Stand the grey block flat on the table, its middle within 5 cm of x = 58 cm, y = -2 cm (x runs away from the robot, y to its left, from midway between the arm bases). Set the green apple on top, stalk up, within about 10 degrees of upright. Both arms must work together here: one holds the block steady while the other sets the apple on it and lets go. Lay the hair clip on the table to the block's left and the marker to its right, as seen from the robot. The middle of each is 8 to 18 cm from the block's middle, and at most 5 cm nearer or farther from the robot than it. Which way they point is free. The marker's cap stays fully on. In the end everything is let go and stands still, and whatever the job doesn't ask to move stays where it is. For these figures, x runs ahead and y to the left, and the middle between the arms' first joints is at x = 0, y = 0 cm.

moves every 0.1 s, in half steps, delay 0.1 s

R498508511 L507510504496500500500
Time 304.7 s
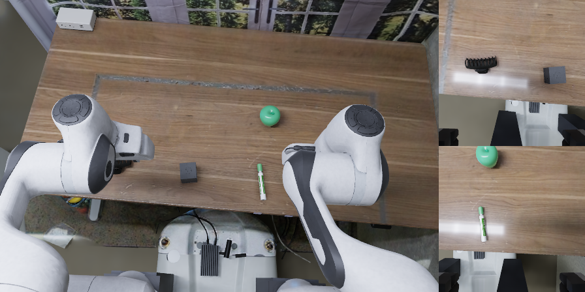C569 R564710317501600500600499495078e559626202 L439711324502600501600498497078e433626209

R495514518 L512520507490500501500
R488536545500498500500 L530546519476498501500
R482556569498496499500 L547572530461496502500
R474584602496494500500 L569602544442494501500
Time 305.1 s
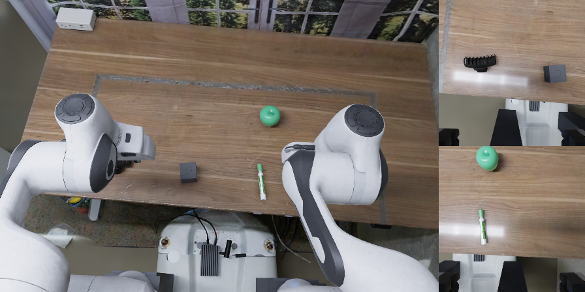C569 R564712321501600503600499496078e559624207 L441714324502600496600498497078e434624216

R466604625493492500500 L586626559431492501500
R463616642490492501500 L596642570422492500500
R460624650490492501500 L598652576417492500500
R460624654490492501500 L599656579415492501500
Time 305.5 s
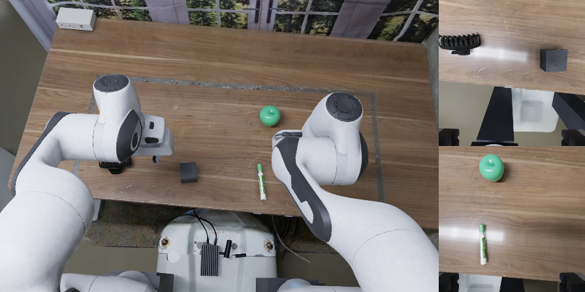C569 R560725337502600503600498500078e560621229 L452730330501594465600498499078e437622246

R460624654492494502500 L599654579416490499500
R461620652494494501500 L597650578417490500500
R463618652494494501500 L597646578420490499500
R463618649496494500500 L590630571428492497500
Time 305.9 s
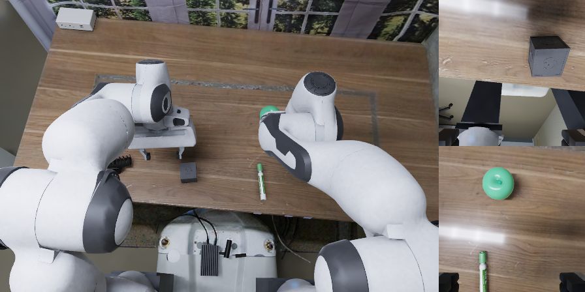C569 R555741357501600501600499504078e559624258 L465751338503572431600499503078e443634285

R463616649496492500500 L582616566436492497500
R467608638497492498500 L563588554452494498500
R470600626497492498500 L549562543463494498500
R479578598499494497500 L533532530478494501500
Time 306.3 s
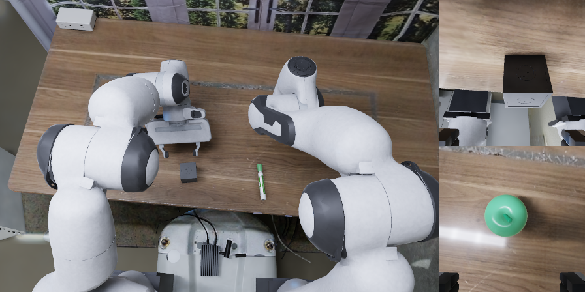C569 R550755375501600499600500508078e558633279 L474767345504551414600499505078e448654307

R485558573 L520508520488494500500
R490534546 L514494511493496500500
R494518525 L511490505496496500500
R497508512 L511492502496496500500
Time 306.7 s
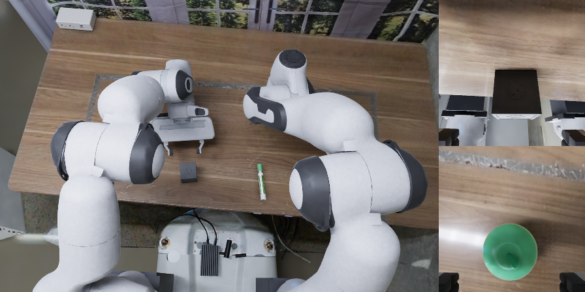C569 R548762384501600499600500509078e558641289 L476769347505548412600499505078e448661312

R497506505 L510496499496496500500
R498506503 L508498498
R498508503 L506500499
R498508503
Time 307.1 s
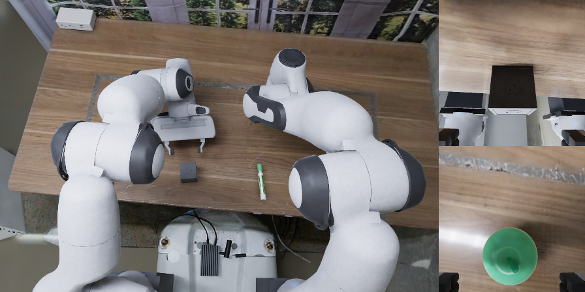C569 R548761384501600500600499510078e558641289 L477767347506547412600499506078e448661312

R498506503 L502504501
R498506503 L499504502
R499504502
hold
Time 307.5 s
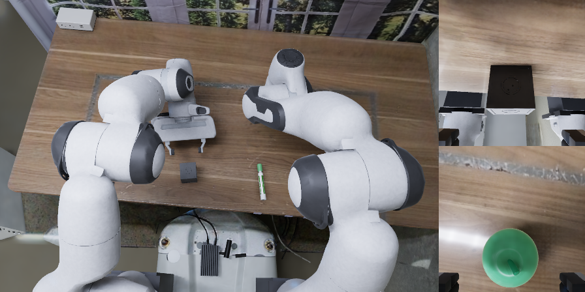C569 R548762385502600499600498510078e557642290 L477768347506546412600499507078e448662312

hold
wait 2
L500508493
L500518486
L500538469
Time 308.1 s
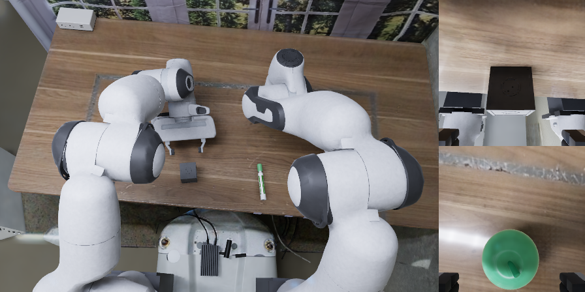C569 R548762385502600499600498509078e557642290 L477768347506546412600499507078e449663312

L501558453
L503562447
L502558444
L501544453
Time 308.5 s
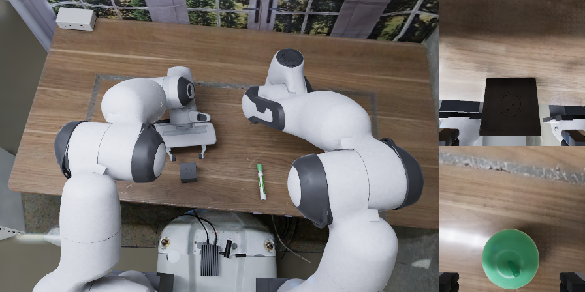C569 R548763385502600499600498509078e557642290 L478776342507545411600500507078e449664313

L500534462
L499522471
L499518476
L500512481
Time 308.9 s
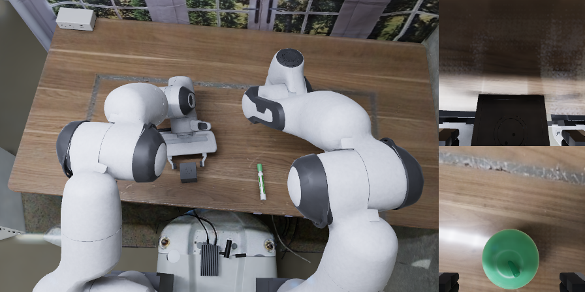C569 R548763385502600499600498509078e557642290 L478780339507545411600500508078e449665314

L499508483
L500506486
L499506487
R501508498 L499504487
R501520498 L499504487
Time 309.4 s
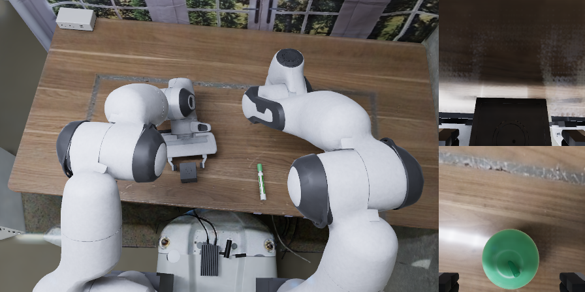C569 R548763385502600499600498509078e557642290 L478781338507545411600500508078e449665313

R501544498 L499502487504502498495
R501566498 L498498492503502499495
R500576500 L498494496503502499491
R501578503 L497490501503500499491
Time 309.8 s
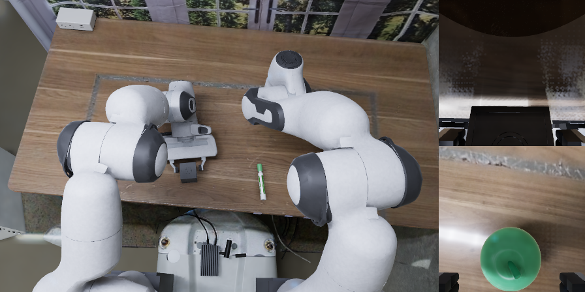C569 R548767384502600498600498509078e557644292 L478782336507546411600499507070e449665313

R500568507 L496490502502500501491
R501554510 L496494502502500501491
R501540513 L497484501500498500491
R501532513 L500474500500498500495
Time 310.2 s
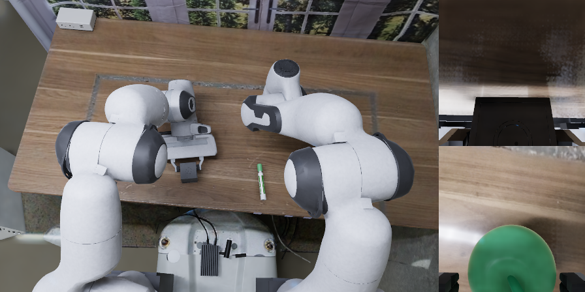C569 R548775383502600497600499510078e557647295 L478781337507547412600499507053e449663312

R501524513 L514448516500482500491
R502518511 L526422533499468502495
R502516511 L540426556499448502495
R502514511 L547438572496434502495
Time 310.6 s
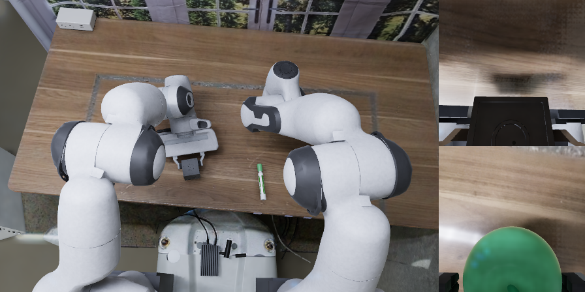C569 R548776383502600497600499510078e557648296 L482773340518548414598497520052e448659310

R502514511 L550464581493424503506
R502514511 L552488587493420503500
R502514508503500499495 L555502589493420503500
R503512507501500498495 L558506588492420502500
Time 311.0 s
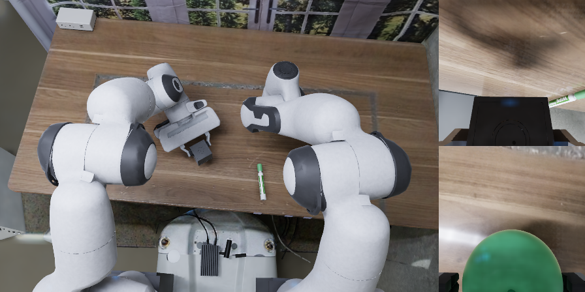C569 R548777384501600499600499509072e557649297 L490767353551549429583496556052e445656309

R502506504500500500491 L562506586492420502500
R503504502500500500491 L564504585490420501500
R500488500500500500491 L565502584491422499500
R498476499500500500491 L564498583489422498500
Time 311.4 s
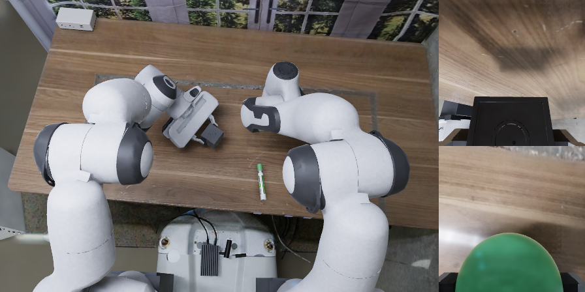C569 R548777385502600499600499509067e557649297 L500769368577549460548496588052e444656309

R483442497500494500491 L560500578490426496500
R468408494500488500495 L556504573490428496500
R424384485498470499495 L545520557492444497500
R385372477497454501495 L534534543490458496500
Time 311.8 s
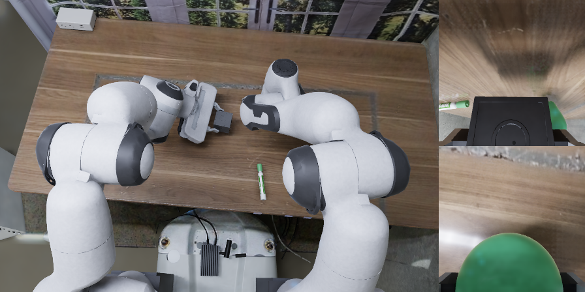C569 R545772387502600501599498513066e556647295 L507770378586549487517496598052e444656309

R357380469496442500506 L525542528492474495500
R347394465496438500500 L519550519493486493500
R365422467496442500500 L516550515493494493500
R388446472496446500500 L518546516495498492500
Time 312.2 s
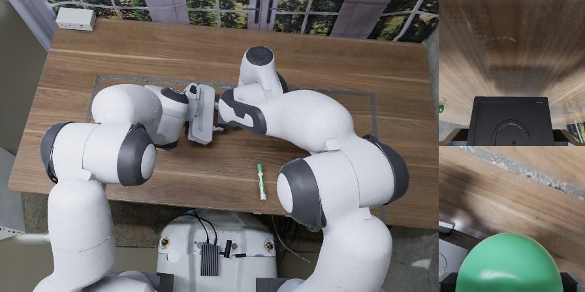C569 R522757385502600501592498538067e552642290 L508776379586550494507499600052e445658310

R427482477496458500500 L519536522498498492500
R457510482497470498500 L520530524501498491500
R482528487497480498500 L520524524501498491500
R494538491496486500500 L521522523501500491500
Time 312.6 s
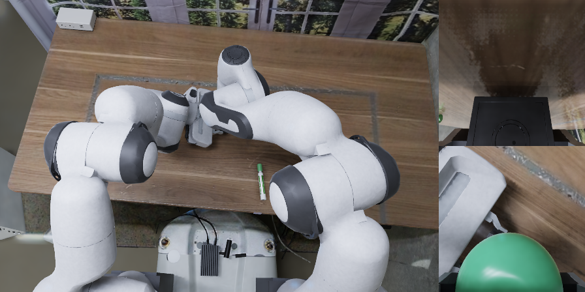C569 R512757382503600501585497552067e548642289 L508779379586550495506500600052e445660311

R496536495497490501500 L521518523499500490500
R497530498499492502500 L521514523499500490500
R497518501499492502500 L522512521499500490500
R497512501499492502500 L520510520501500491500
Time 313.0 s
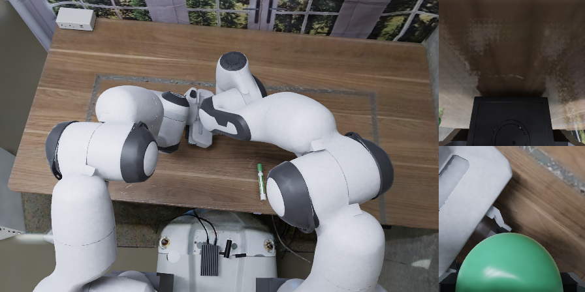C569 R512763382502600500585498553067e548645292 L508781379586550495506500600052e445662312

R500504500500494500500 L520508520501500491500
R498502499502494501500 L519506519501500491500
R499502497500494500500 L514506516500500493500
R498502496499494502500 L507504511
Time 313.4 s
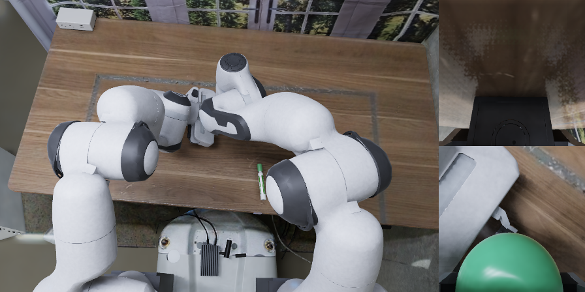C569 R512764383502600500585498553067e548645293 L510781381588548495506499600053e445663313

R499502494499494502500 L500504507
R497502493499494502500 L496504502
R498502492497494501500 L496506500
R498502492497494501500 L497506498
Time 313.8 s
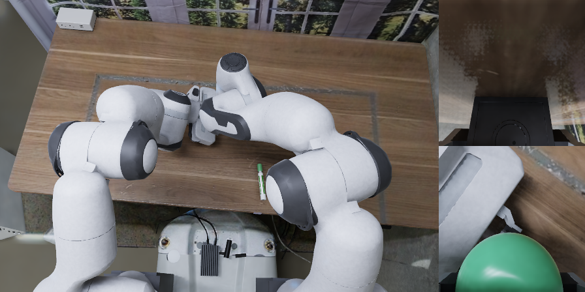C569 R512764383502600501584498554067e548645293 L511781382589546495506499600053e445665314

R498502492497494501500 L497506498
R498502492 L497504498
R498502492 L497504498
R498502492 L497504498
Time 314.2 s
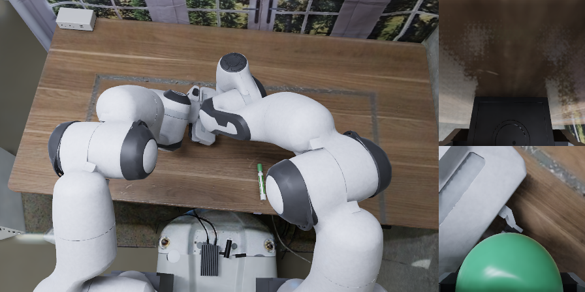C569 R512764383502600501583498556067e548646293 L511781382589546495506499600053e445665314

R498502492 L497504498
R498502492 L497504498
R498502492 L497504498
R502502489 L497504498
R505502489 L497504498
R509502486 L497504498
R511502486 L497504498
R512502484 L497504498
R515502484 L497504498
R515502484 L497504498
R515502484 L497504498
R515502484 L497504498
R515500484 L497504498
R515500484499502502514 L497504498
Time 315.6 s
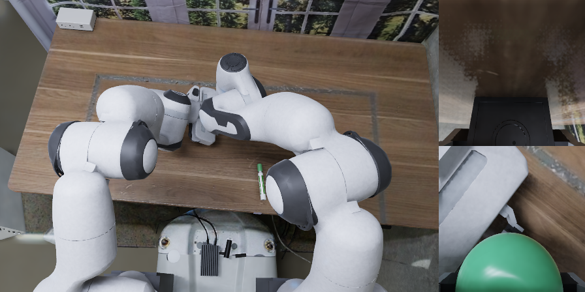C569 R512764383502600500583498556067e548646293 L511781382589546495506499600053e445665314

R515500484499502502512 L497504498
R514500485500502500509 L497504498
R509490496 L497504498
R504480509 L497504498
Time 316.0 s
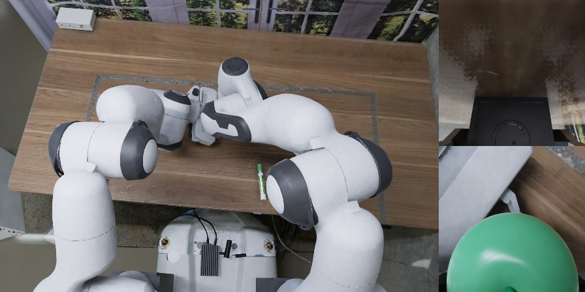C569 R514767379502600497583499556077e548645292 L511781382589546495506499600053e445665314

R500476512 L497504498
R499478509 L497504498
R498488503 L497504498
R498484499 L497504498
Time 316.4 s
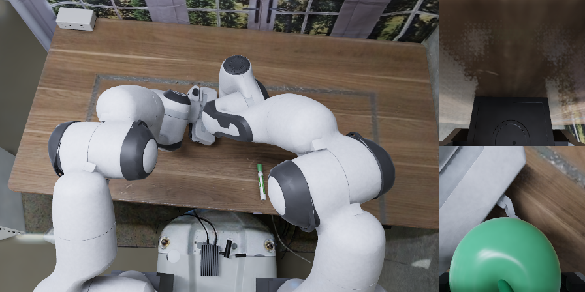C569 R514764381502600500583498555077e549644291 L511781382589546495506499600053e445665314

R500478496 L497504498
R511456471498506499500 L497504498
R522438446497514501500 L497504498
R545462398496526500500 L497504498499500502525
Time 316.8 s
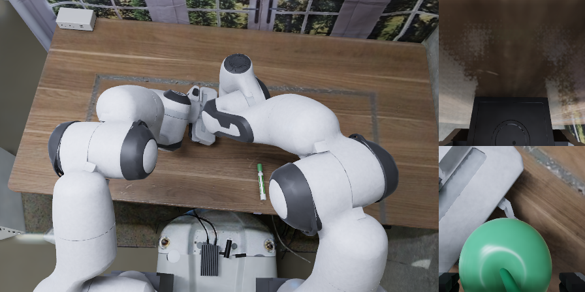C569 R515758378501600501585499553077e550639286 L511781382588546495506499600056e445665314

R563492362497538498500 L497504498499500502525
R575526337497546498495 L499500497500500500518
R578548327499548497495 L503488499
R578556327500548500491 L493474503
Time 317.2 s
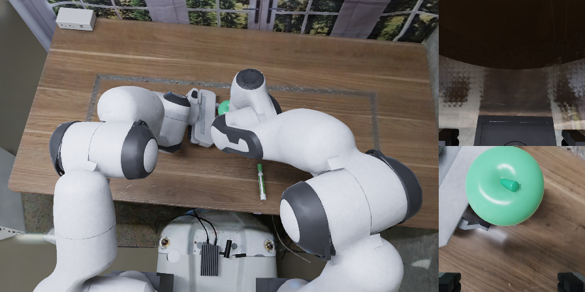C569 R524760360502600499592499539067e552633278 L510784381588548495505500600078e444666315

R576554330500550500491 L483466504
R567546348501546498491 L447456497501502503500
R562538364501542498492 L413444488500502507500
R543524402503532499491 L373438465499500523500
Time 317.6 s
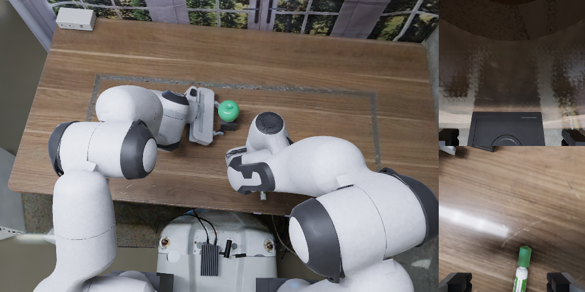C569 R535770335502600498598499518052e554628270 L505783384587549496506498600078e443663313

R528514433503526499493 L346434441498496537500
R512502470503516499508 L334440412496492552495
R502496494503512499500 L335444394497490562495
R496492507502508501500 L340448383495490568494
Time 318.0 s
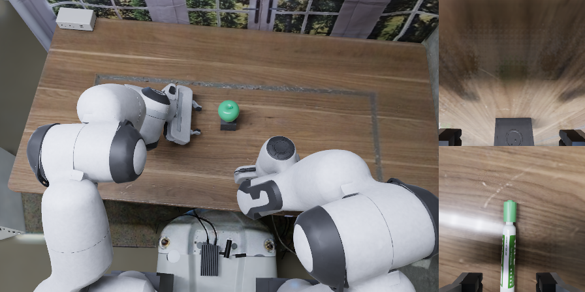C569 R540772325502600498600499509042e554627267 L481779379575566499504497600070e440653306

R493494512500506500500 L343452377496490571500
R494494510 L348456378496488571500
R494496510 L348458381496488571500
R494496510 L350460382497488569500
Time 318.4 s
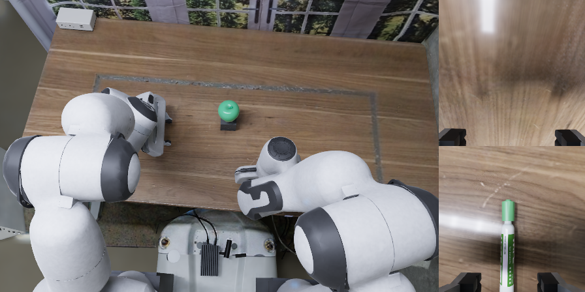C569 R540772326501600499600499508043e555626267 L457775366545589500501499600068e441640295

R494496510 L349462383496488566500
R493498507 L364464393498486560500
R494500506 L379466400497486553500
R496500502 L416470419499488539500
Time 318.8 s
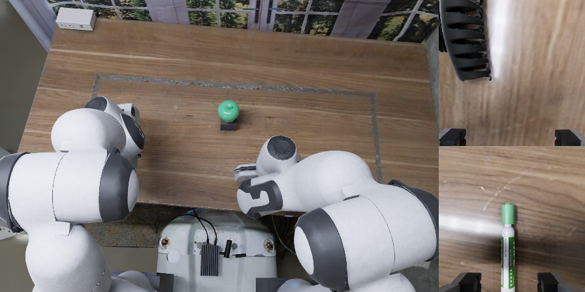C569 R539771327501600499600499507043e554626267 L433773354512599500498500600068e442633286

L446474435500490526500
L479480454501492513500
L498484466500494504500
L505486473
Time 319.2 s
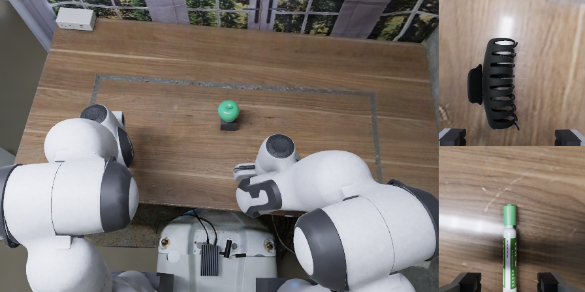C569 R539771327502600498600499507043e554626267 L425771349500600500496500600068e443630282

L508486476
L507486478501494498500
L507486478501494498500
L506486480
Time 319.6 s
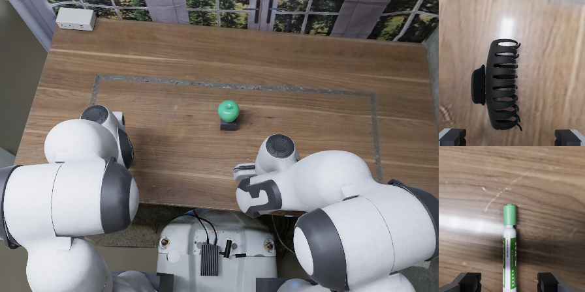C569 R539771327502600498600499507043e554626267 L425771348500600499495501600068e443630281

L505488484
L504492490
L501498498
hold
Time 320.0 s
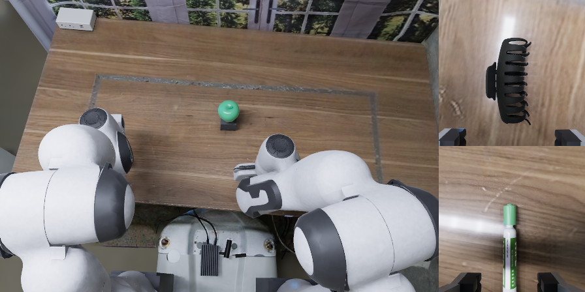C569 R539771327502600498600499507043e554626267 L426769345501600500494500600068e442628278

L498504503
L498506503
L498506503
L498506503
L498506503
L498506503
L498506503
L498506503
R500516500 L496516507499498502500
R499528502 L496526510
R499548502 L495546511500494500500
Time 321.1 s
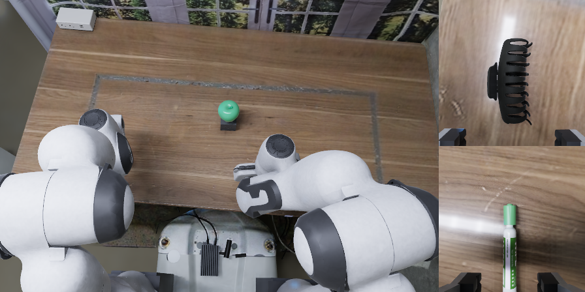C569 R539771326502600498600499507043e554627268 L426770345500600500494500600068e442629280

R498564503 L498562515500494500500
R498568506 L498568515
R496566510 L496568514
R496554514 L494556513
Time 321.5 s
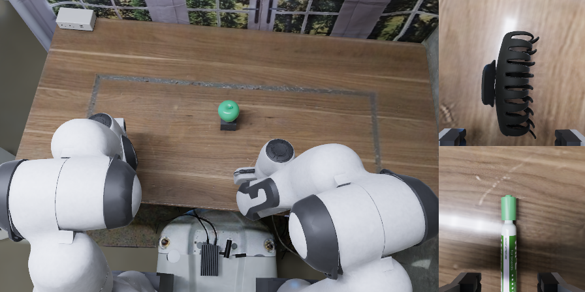C569 R539779325501600497600499506043e553630274 L426778345498600500491500600068e444633286

R495544516 L494544513
R495534516 L496530514
R496528514 L497520512
R496522514 L499512513
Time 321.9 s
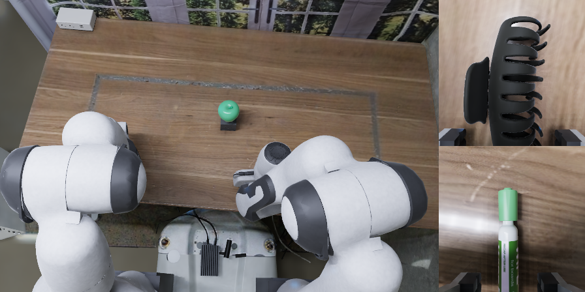C569 R539784325501600497600499506043e552634280 L425784345498600499491501600068e444637291

R497518512 L500506512
R497514512 L500502512
R497512512 L499500509
R497510512 L499500509
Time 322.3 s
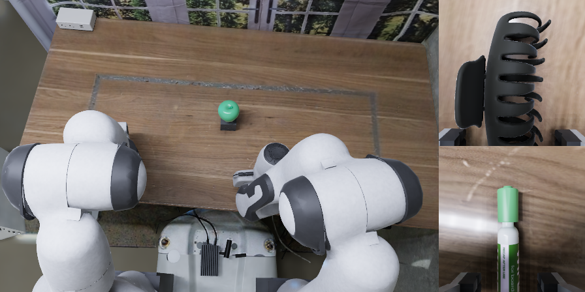C569 R539785325501600497600499506043e551635281 L426784346498600500491500600068e444638293

R497508512 L497502508
R497508512506500499495 L498502506499500497495
R497508512506500499495 L499502502499500497495
R497508508503500499491 L502502501498500499491
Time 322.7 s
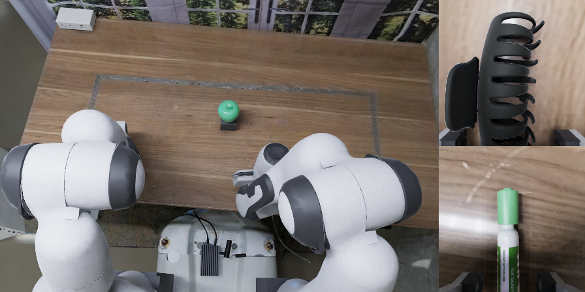C569 R539786326501600498600499506033e551635282 L425784347500600501491499600058e443638293

R497506505501500498491 L503500499498500499491
R498504503500500500491 L503500499498500499495
R501500503500500500492 L503498499498500499491
R502498501500500500491 L501498498500500500495
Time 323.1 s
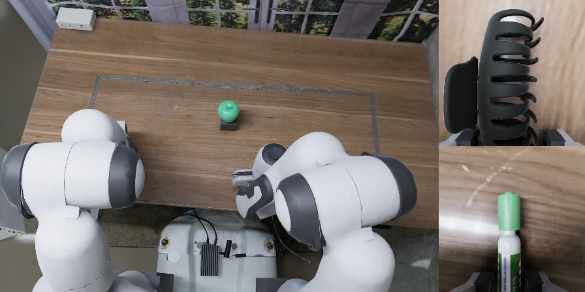C569 R539787327502600499600498506018e550636283 L425785347500600500491500600048e443638293

R501498498500500500492 L501498498500500500495
R501498498500500500493 L499498497500500500491
R501498498500500500495 L501498498500500500491
R501498498500500500495 L499498497500500500491
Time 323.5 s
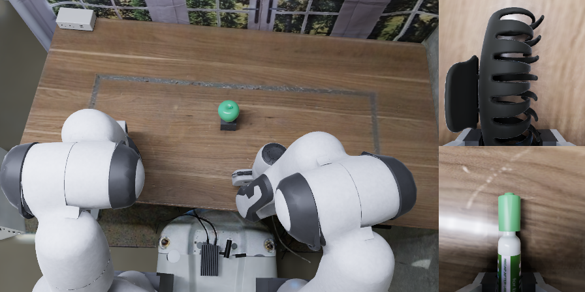C569 R539787327502600499600498506016e550636283 L425785347500600500491500600038e443638293

R501498498500500500506 L501498498500500500495
L501498498500500500495
L499498497500500500495
L501498498500500500506
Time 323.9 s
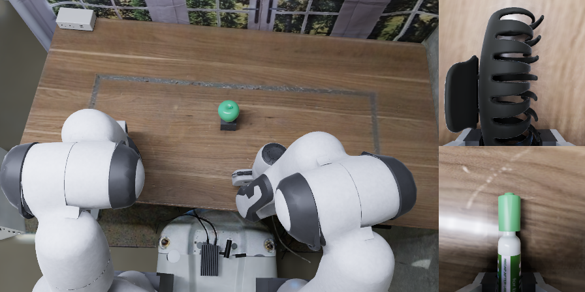C569 R539787327502600499600498506016e550636283 L425785347500600500491500600038e443638293

R501484498 L501484498
R502472501 L503472499
R504440519500490500500 L521440511
R508408540500482500500 L541408526
R516406588500460500500 L586410554
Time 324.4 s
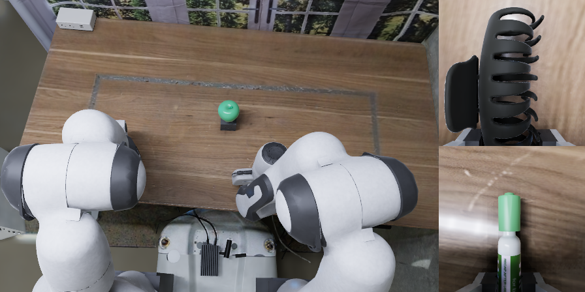C569 R539784329502600499600498508016e552635281 L426781348500600499492501600038e445637290

R525414629500442500500 L623422578
R532440660500430500500 L648450591
R532466674497424501500 L650476599
R526488672496424502500 L645492603
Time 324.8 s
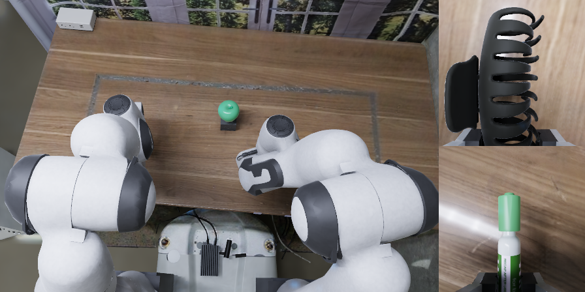C569 R543771349503600502593496537016e557633279 L447770360503600501492500600038e451634285

R517506672494424501500 L639504609497498508500
R511526651493434503500 L634512613499498509500
R506536634493442503500 L633516615499498509500
R499552596495458504500 L618522605499498509500
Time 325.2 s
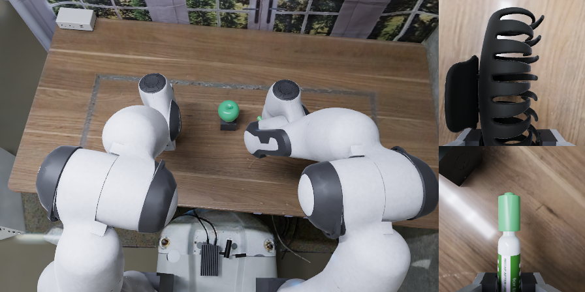C569 R548771372504600502575496566016e561640288 L470768374504600500492500600038e460639288

R496560566495470504500 L604528594499498509500
R491558537495482504500 L570544573499498509500
R490552520495488504500 L544556554501498510500
R490538512498490503500 L520562536502498508500
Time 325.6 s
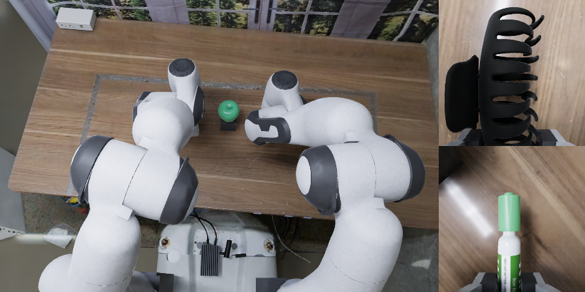C569 R548780379503600500569498572016e563648296 L484772384503600499492501600038e467647294

R491528511500492504500 L507560523500496507500
R493520512501492503500 L500548519501496506500
R494516510501494503500 L498538518504496505500
R494512510501494503500 L498528518505496503500
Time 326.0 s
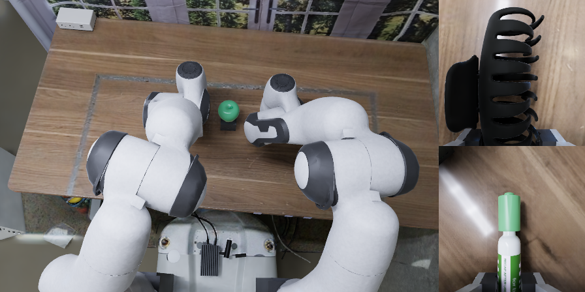C569 R548784379503600500568498573016e563651299 L485780385501600498493502600038e470653298

R495510511501494503500 L499522516504496500500
R495508511501494503500 L500518514504496500500
R495504511501494503500 L500516514504496500500
R496502510501494503500 L500512514504496500500
